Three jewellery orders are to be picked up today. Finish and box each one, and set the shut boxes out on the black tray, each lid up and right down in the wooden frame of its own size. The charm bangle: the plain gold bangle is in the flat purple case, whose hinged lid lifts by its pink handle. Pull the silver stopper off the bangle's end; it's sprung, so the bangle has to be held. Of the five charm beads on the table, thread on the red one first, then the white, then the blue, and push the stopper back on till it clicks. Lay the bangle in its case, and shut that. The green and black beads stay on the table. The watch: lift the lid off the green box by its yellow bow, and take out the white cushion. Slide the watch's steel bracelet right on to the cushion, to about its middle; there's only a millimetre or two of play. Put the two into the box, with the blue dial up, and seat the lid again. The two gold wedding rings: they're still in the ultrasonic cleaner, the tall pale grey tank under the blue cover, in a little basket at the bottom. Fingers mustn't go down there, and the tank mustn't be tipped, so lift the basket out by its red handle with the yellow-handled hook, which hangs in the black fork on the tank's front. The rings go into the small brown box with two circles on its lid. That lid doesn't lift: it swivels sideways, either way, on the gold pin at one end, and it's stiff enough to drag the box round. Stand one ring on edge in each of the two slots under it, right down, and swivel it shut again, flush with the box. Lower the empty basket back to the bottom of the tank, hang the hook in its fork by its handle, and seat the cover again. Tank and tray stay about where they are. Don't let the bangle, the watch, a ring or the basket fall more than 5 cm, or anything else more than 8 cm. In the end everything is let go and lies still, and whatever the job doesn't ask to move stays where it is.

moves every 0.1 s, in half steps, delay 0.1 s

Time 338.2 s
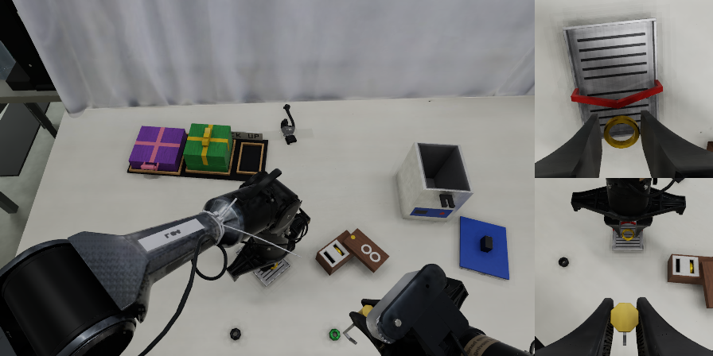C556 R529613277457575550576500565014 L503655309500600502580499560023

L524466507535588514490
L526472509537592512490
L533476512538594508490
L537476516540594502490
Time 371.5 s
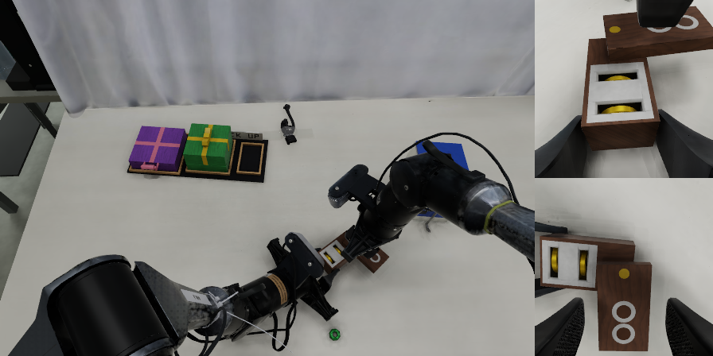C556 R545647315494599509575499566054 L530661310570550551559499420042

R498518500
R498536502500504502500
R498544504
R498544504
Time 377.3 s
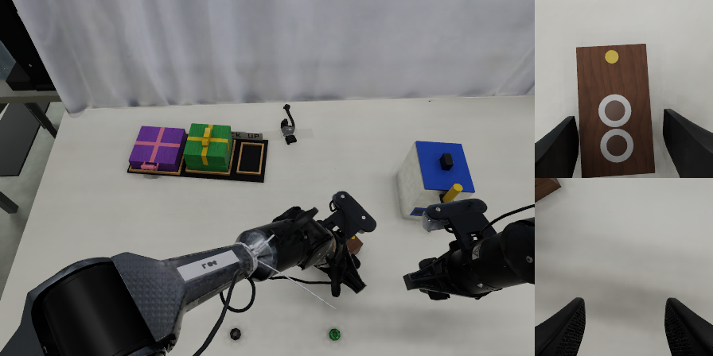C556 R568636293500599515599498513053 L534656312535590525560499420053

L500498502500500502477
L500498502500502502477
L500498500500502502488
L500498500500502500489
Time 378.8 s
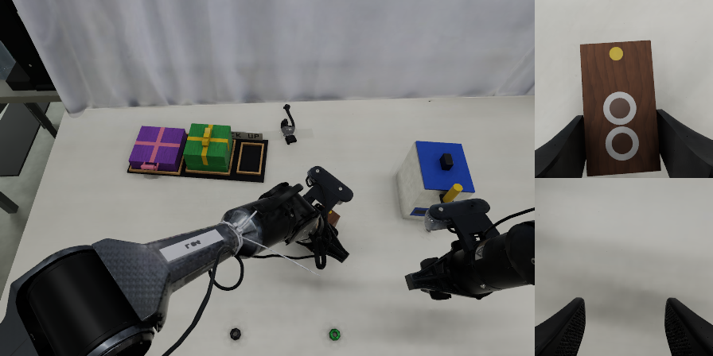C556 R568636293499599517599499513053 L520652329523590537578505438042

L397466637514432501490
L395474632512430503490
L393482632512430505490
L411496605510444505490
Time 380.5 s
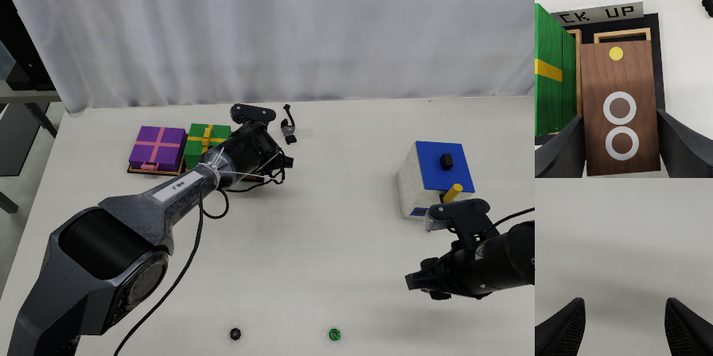C556 R568636293499599517599499513053 L492651363490586550599515494042

L502496502
L502496502
L502496502
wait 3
L505498524500504502490
L506500546498506502490
L504516540496506504490
L497540520492502504490
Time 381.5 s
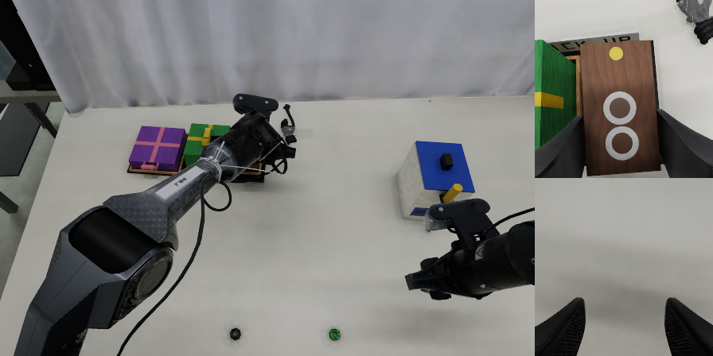C556 R568636293499599517599499513053 L494649369492584553599514492042

L496542500492500504490
L498534492492500502490
L500520492494500502490
L500516492
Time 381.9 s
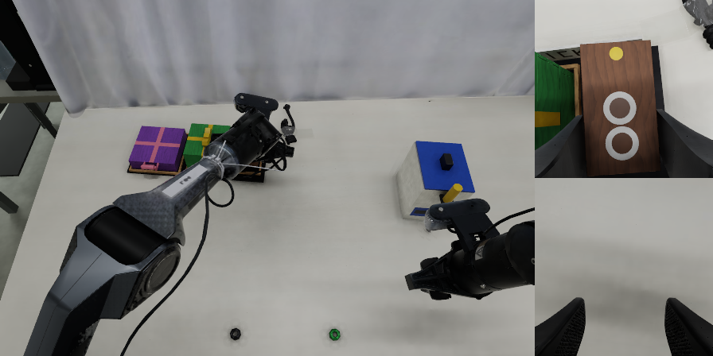C556 R568636293499599517599499513053 L494652371491585552598516491042

L505516488
L509516486
L511514483
L509514484
L505516488492498494490
L498518492488498491490
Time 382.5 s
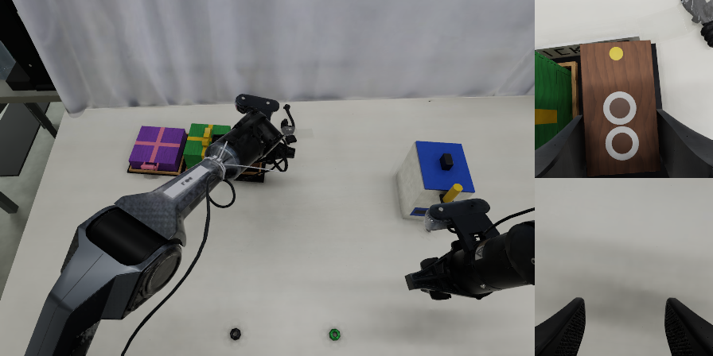C556 R568636293499599517599499513053 L494652370491585552598515491042

L496518494483500485490
L494518498483500481490
L492518498483500483490
L494516498485500485490
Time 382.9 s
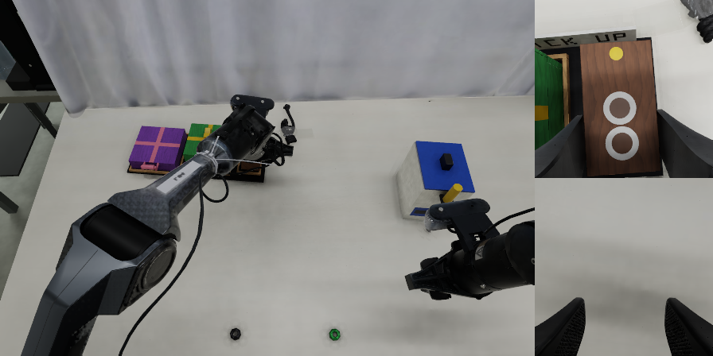C556 R568636293499599517599499513053 L494654370498589546599506492042

L498514496490502491490
L502514494492502494490
L502512494
L504510494
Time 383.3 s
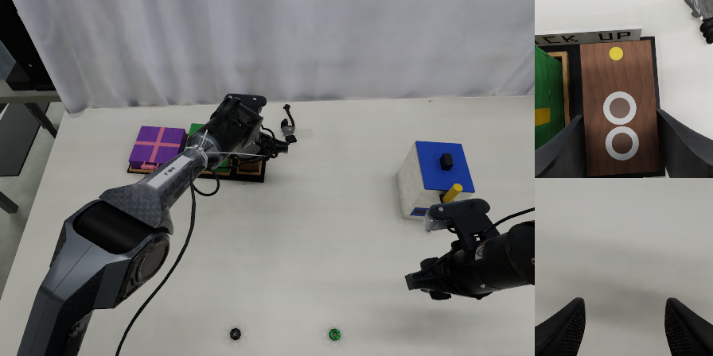C556 R568636293499599517599499513053 L493654371503590543600501491042

L502512494
L502512494
L500510494
L502510494
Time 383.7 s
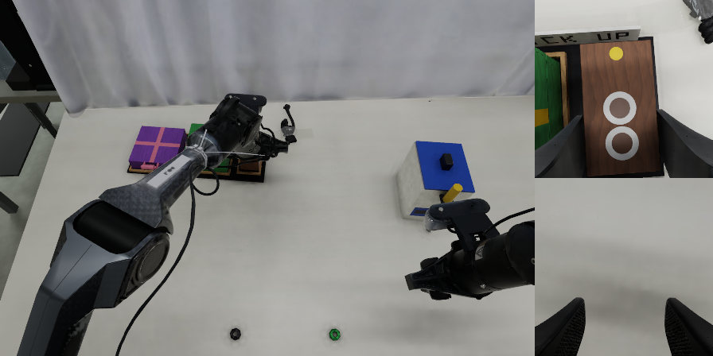C556 R568636293499599517599499513053 L493654371504591542600500491042

L502510494
L500508494
L500508494
L500508496
L500508496
L498508496
L498508496
L498506496
L498506496
L498506496
L498506498
L498506498
L498506498
L500504498
L500504498
L500504498
L500504498
L500504498
L498504498
L498504498
L500504498
hold
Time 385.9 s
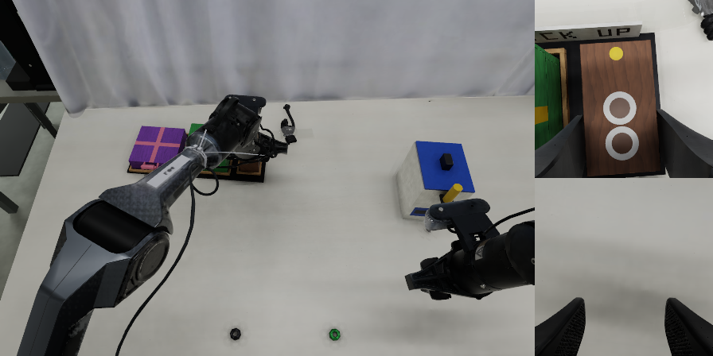C556 R568636293499599517599499513053 L493655370504591541600500491042

L500494504
L500494504
L500494504
L500494504
L500494504
L502494502502500500514
L502494502502500500508
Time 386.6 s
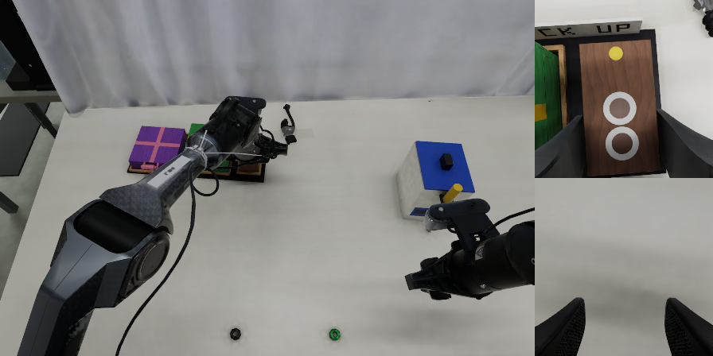C556 R568636293499599517599499513053 L493656370503591540600500491044

L504472494502500500505
L505444488
L505412478
L506386470506502498500
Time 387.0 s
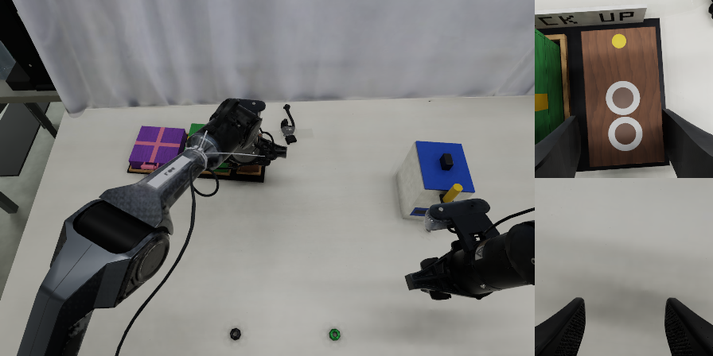C556 R568636293499599517599499513053 L492655368502592538600501491051

L504372464506502498500
L502370460506502498500
L500386462
L500402466
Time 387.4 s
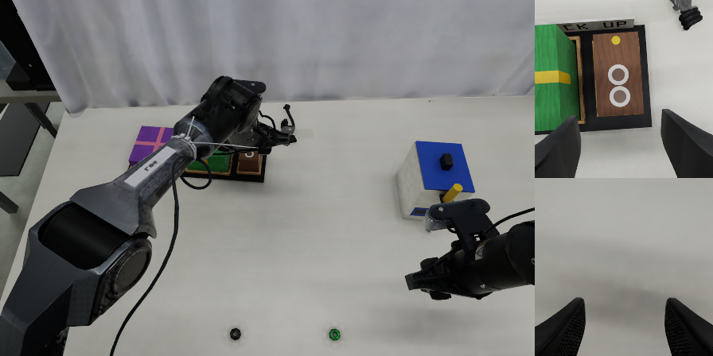C556 R568636293499599517599499513053 L492638363502592539600501491051

L501434480
L503460490
L504472498
L506474500506500498500
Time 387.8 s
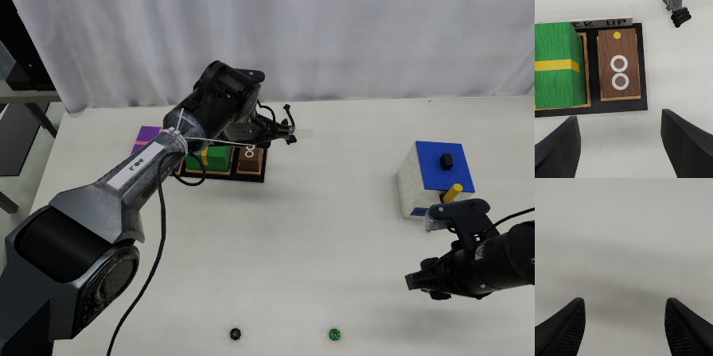C556 R568636293499599517599499513053 L492631359502592539600502491051

L506474500506500496500
L506472502506500496500
L506476502506502496500
L504484502
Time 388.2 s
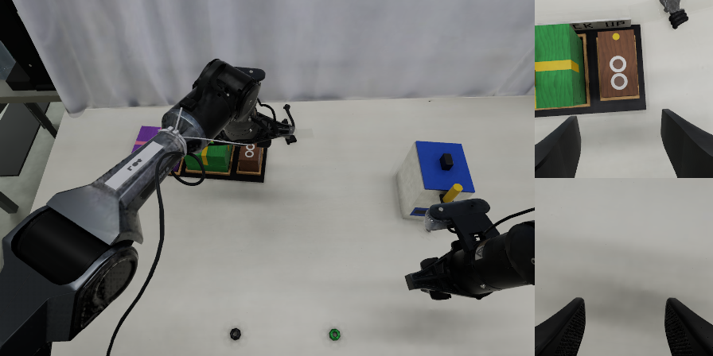C556 R568636293499599517599499513053 L492629359502592540600501491051

L504490502
L502498502
hold
hold
